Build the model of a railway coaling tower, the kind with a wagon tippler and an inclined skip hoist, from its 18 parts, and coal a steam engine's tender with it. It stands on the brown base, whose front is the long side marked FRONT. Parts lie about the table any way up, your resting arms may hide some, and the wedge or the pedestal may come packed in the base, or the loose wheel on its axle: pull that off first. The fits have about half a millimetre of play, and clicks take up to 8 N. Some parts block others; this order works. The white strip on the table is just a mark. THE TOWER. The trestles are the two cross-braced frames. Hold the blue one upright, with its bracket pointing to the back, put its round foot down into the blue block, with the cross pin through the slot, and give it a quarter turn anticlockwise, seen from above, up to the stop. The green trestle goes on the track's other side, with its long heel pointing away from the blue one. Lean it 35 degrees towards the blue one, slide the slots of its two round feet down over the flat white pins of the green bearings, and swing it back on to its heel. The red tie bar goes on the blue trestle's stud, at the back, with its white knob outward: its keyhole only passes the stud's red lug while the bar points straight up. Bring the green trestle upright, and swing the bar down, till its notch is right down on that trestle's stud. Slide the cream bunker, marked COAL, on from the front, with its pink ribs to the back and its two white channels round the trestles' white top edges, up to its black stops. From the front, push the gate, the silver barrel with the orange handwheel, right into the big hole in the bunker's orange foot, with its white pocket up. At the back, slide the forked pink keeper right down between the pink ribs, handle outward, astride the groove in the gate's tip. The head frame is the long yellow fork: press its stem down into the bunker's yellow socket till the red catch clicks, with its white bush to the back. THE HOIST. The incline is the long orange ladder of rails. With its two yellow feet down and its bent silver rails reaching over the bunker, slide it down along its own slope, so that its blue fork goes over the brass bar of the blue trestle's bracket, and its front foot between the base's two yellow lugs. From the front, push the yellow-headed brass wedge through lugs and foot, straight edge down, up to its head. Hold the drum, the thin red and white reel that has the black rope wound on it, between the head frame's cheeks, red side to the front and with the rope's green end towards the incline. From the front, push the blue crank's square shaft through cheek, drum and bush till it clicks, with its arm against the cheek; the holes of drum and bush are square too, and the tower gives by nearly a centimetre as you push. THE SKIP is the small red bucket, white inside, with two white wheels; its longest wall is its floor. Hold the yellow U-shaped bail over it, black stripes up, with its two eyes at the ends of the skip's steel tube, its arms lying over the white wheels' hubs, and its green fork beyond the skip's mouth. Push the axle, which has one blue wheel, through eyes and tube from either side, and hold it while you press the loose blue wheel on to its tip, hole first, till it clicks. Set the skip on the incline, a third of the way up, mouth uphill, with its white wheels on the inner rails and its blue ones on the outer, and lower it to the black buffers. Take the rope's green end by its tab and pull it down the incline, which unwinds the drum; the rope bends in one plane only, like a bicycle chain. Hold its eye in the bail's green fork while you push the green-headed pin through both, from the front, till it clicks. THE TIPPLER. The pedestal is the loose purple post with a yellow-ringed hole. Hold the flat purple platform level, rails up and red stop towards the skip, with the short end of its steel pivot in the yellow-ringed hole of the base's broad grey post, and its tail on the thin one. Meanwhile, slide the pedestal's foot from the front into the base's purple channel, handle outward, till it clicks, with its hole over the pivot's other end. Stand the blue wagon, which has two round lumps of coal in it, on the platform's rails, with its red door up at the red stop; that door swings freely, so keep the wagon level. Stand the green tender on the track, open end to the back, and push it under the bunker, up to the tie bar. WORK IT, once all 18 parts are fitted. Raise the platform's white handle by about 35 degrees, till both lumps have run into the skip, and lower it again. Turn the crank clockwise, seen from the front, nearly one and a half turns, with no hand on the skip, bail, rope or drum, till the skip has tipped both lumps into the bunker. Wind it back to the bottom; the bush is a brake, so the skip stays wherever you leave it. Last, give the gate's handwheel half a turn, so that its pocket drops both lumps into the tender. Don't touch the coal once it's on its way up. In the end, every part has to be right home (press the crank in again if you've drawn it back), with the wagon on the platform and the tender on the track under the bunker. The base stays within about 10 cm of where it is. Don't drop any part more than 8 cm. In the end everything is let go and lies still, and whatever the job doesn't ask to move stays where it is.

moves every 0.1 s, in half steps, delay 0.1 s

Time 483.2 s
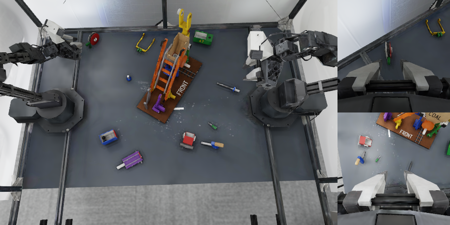C573 R556671333450587504507499600035 L394721399547556569582502443039

L496548495492492498500
L498538495494494499500
L505532498495496497500
L512526500496498495500
